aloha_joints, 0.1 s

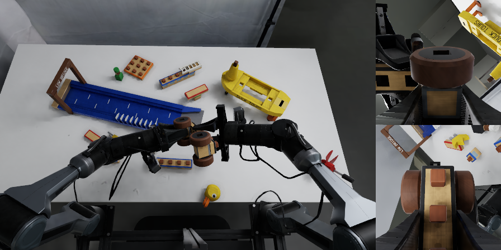R joints 33 75 -40 80 57 20, 218 -45 247, 16 92 -36, -70 -15 -70, 31. L joints -31 81 -31 58 -54 96, 235 5 225, 32 -94 -12, 64 30 -71, 31. Camera -6 2 851, 38 -2 -92, -1 -100 2
[-0.540, 1.412, -0.547, 1.020, -0.942, 1.682, 0.31, 0.582, 1.313, -0.706, 1.405, 0.998, 0.351, 0.31]

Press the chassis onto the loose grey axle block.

[-0.551, 1.416, -0.554, 1.012, -0.937, 1.689, 0.00, 0.584, 1.314, -0.705, 1.407, 1.000, 0.350, 0.00]
